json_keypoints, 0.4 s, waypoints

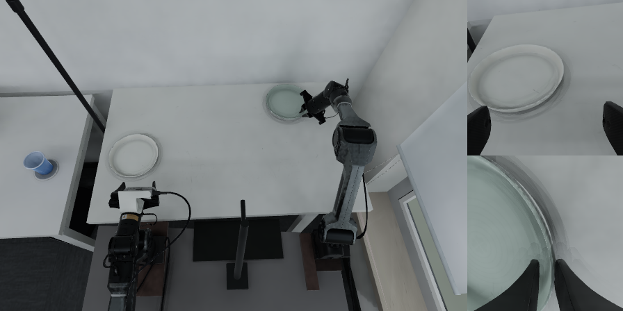R 502 -296 39, 30 23 -92, -77 -52 -38, 11. L 172 308 112, 92 6 -39, 3 -100 -7, 88. Camera -173 21 952, 47 -2 -88, -3 -100 1
{"right": {"points": [465.3, -324.2, 150.3, 513.8, -288.3, 45.4, 490.0, -304.4, 33.5]}, "left": {"points": [61.4, 301.0, 158.9, 173.4, 253.8, 108.5, 170.0, 361.5, 115.8]}}

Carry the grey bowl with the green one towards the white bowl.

{"right": {"points": [448.1, -336.0, 197.9, 494.5, -299.4, 92.2, 470.4, -315.9, 80.6]}, "left": {"points": [61.4, 301.0, 158.8, 173.4, 253.8, 108.4, 170.0, 361.5, 115.7]}}
